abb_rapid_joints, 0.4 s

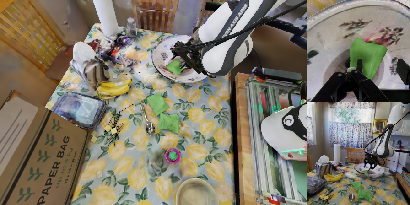R joints -52 30 14 -150 -1 203 72, 421 -289 91, 39 -17 -90, 84 -34 43, 58. Camera 441 230 638, 9 -44 -89, -98 -20 1
MoveAbsJ [-52.3,29.8,14.5,-149.7,-1.3,202.6,72.2], vmax, fine, tool0;
g_MoveTo 58.0;

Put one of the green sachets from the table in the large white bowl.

MoveAbsJ [-61.5,13.3,24.7,-157.7,-5.3,193.6,79.5], vmax, fine, tool0;
g_MoveTo 88.4;
